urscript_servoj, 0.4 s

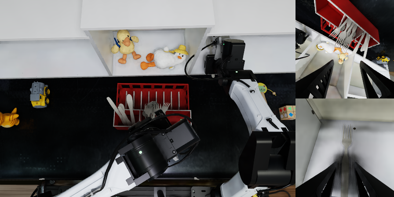R joints 0 111 78 -16 -2 -2, 511 -245 109, 65 3 -76, 4 -100 0, 36. L joints -59 93 96 -76 -32 92, 249 3 246, 57 7 -82, -47 85 -25, 59. Camera 147 -3 848, 27 2 -96, 0 -100 -2
servoj([0.0066, 1.9412, 1.3599, -0.2769, -0.0320, -0.0368]) # right
rq_move(154) # right
servoj([-1.0323, 1.6318, 1.6703, -1.3345, -0.5616, 1.6090]) # left
rq_move(91) # left

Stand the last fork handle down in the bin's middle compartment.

servoj([0.0064, 1.9465, 1.3234, -0.2662, -0.0312, -0.0323]) # right
rq_move(167) # right
servoj([-0.7705, 1.3015, 1.2780, -1.0403, -0.3511, 1.0436]) # left
rq_move(88) # left
